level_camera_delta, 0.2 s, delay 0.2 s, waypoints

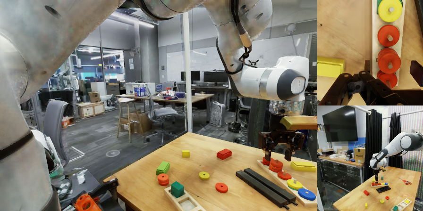R 412 308 510, 0 100 0, -100 0 3, 62. Camera 366, -1 20 98, 100 3 0

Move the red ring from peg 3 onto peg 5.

R497495469499499500499
